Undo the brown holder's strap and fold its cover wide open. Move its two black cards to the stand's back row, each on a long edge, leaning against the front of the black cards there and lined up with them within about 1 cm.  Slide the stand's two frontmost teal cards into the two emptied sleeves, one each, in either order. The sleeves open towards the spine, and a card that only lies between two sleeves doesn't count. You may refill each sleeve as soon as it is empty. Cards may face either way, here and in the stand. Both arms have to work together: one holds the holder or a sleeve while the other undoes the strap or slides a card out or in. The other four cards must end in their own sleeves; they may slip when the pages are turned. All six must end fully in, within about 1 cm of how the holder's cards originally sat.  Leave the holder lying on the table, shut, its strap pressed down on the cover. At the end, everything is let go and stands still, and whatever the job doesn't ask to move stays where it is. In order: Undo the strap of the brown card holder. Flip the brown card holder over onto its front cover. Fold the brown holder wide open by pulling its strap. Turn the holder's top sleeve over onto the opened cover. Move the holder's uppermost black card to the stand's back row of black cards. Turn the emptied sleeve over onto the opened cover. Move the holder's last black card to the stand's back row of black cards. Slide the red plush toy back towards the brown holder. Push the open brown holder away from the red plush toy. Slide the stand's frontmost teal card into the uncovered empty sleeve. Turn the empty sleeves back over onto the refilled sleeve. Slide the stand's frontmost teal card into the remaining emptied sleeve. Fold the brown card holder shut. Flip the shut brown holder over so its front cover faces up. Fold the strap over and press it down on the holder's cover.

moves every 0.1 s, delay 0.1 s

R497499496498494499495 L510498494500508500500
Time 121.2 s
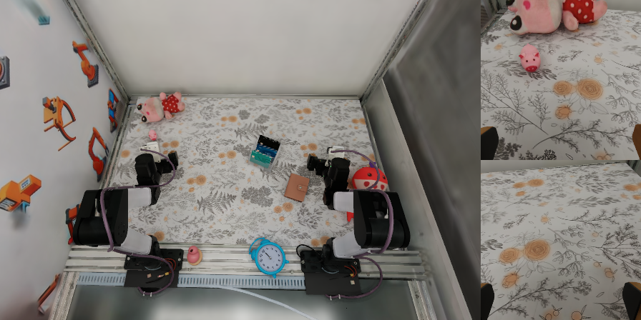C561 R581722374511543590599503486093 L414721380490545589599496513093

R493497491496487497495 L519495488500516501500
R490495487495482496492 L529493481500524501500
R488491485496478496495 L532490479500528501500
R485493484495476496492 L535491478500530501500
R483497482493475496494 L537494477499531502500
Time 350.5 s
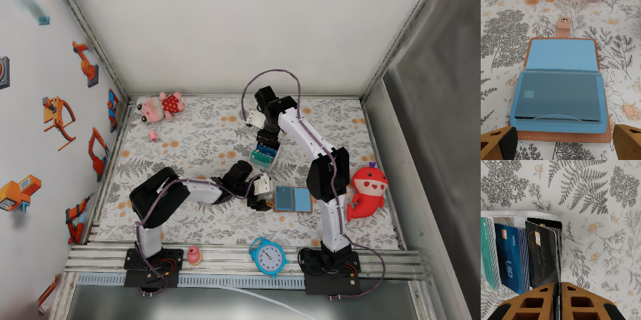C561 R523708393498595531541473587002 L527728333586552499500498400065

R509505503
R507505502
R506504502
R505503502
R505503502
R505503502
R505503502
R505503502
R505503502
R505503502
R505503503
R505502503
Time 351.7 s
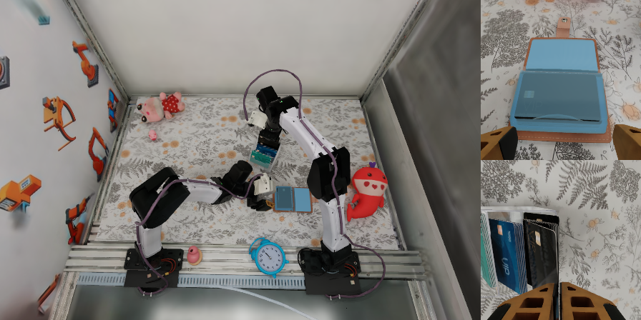C561 R524709393499595530541473587002 L527728333586552499500498400065

R504502503
R504502503
R504502503
R504502503
R504502503
R503501502
R501501502
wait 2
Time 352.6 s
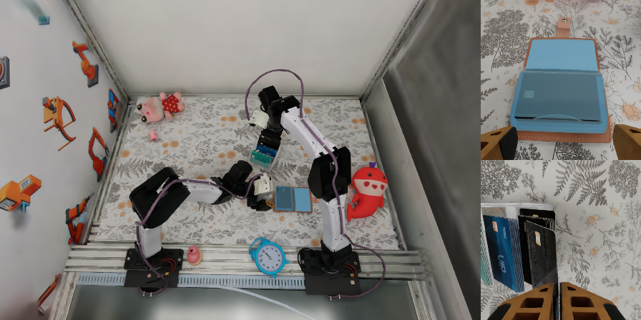C561 R526709393499596530542473587002 L527728333586552499500498400065

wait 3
R495506499499499500500
R491512496498498499500
R491512496498498499500
R492515496497499498500
R491515495497499498500
R490512495497499499500
R490511495497499499500
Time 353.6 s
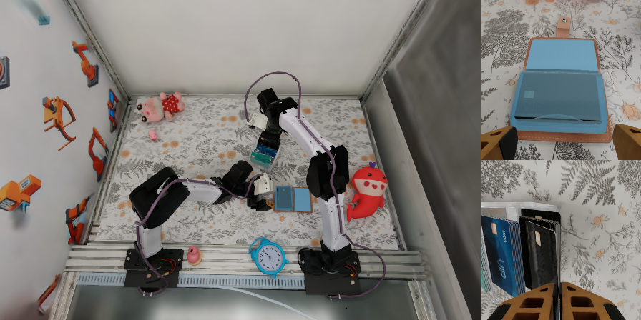C561 R525714393501596526542476588002 L527728333586552499500498400065

R491510496
R492510496498499499500
R495507497
R498505498499500500500
R500505500
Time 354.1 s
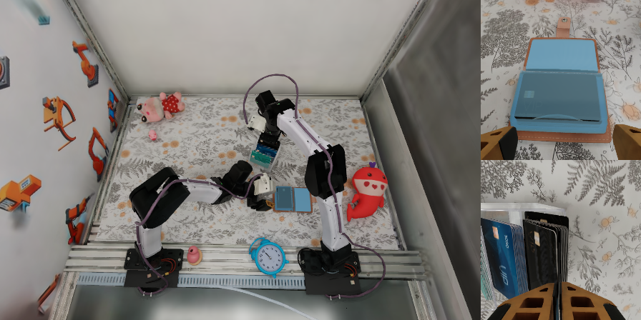C561 R525716393501597525542477588002 L527728333586552499500498400065

R500505499
R499504499
R498504498
R498503498
R498503498
R498503498
R498503498
R498503498
R499503499
R499503499
R500503499
R499502499
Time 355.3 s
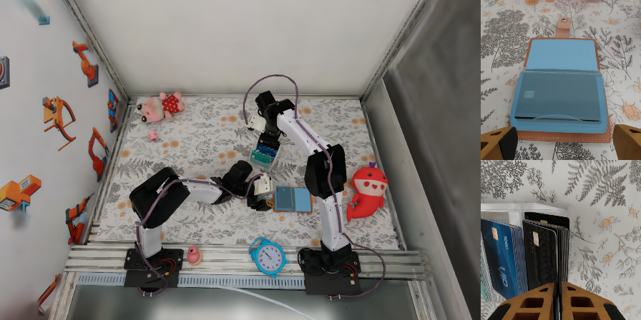C561 R525717393501597525542477588002 L527728333586552499500498400065

R500502499
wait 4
R500501500500500500514
R501500500500500500512
R501500500500500500506
hold
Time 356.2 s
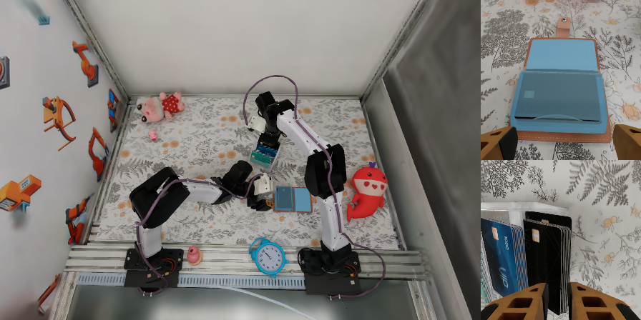C561 R525717392501597524542477588014 L527728333586552499500498400065

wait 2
R499492500 L489497499
R500485500 L478495497
R497479495500500500513 L467495494
R495474489501500500513 L463499489
R495475483500500500522 L465504486498503503500
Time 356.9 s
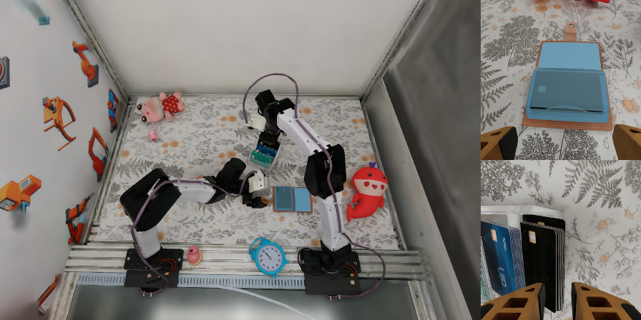C561 R524715393501597525542477588025 L520723335587549503503500400065

R494474480500500500515 L468507485497504503500
R494471481501500500508 L472510485496504504500
R497470484 L480512485496504504500
R500470488 L483513485496504504500
R501470492503501501500 L484513485496503504500
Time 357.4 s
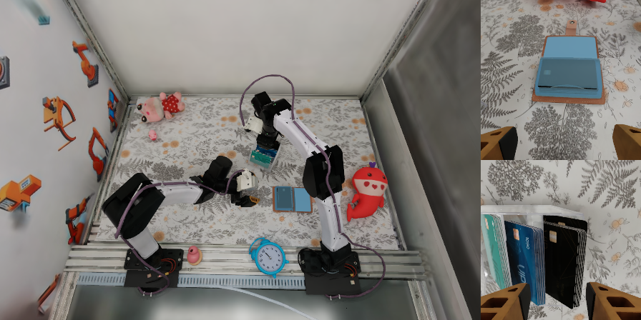C561 R522715389502597522542479588040 L512720334588548503503501400065

R502472493503500501500 L482513485496503504500
R501473493503500501500 L483512486496503504500
R501473495504500501500 L484512487496503504500
R500472495504500501500 L485512486495503504500
R500472495504500501500 L485513486495503504500
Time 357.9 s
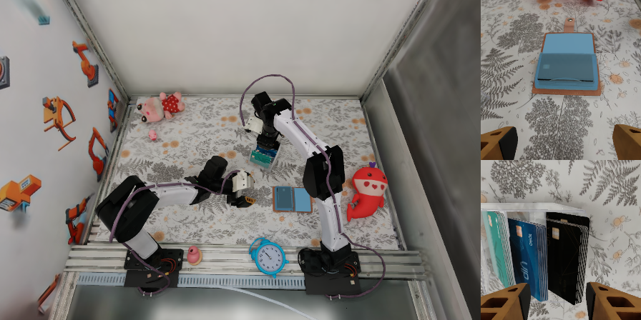C561 R522715389502598522542480588040 L508719334587549503503502400065

R500472495504500501500 L487514486495503504500
R500472495504500502500 L490514486495503503500
R500472495504500502500 L492515486495503503500
R500474497504500502500 L493514487495502503500
R499478497504500501500 L494513488496502503500
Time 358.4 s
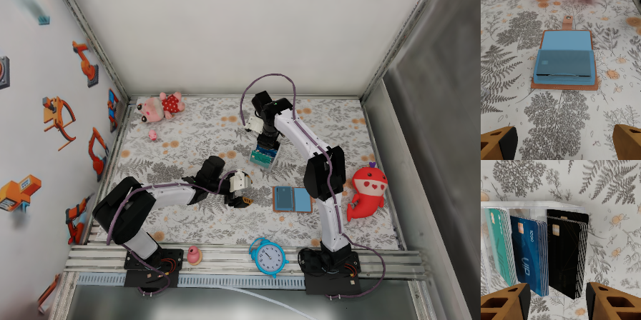C561 R522713388502597522542479588040 L507720333587549502502501400065

R499481497503500501500 L494513489496502503500
R499481498503500501500 L494513489496502503500
R499481498503500501500 L494512489496502503500
R500481498503500501500 L494512489496502503500
R499481498503500501500 L494512489496502503500
R499481498503500501500 L494512489496502503500
R499481499504500501500 L494513489496502503500
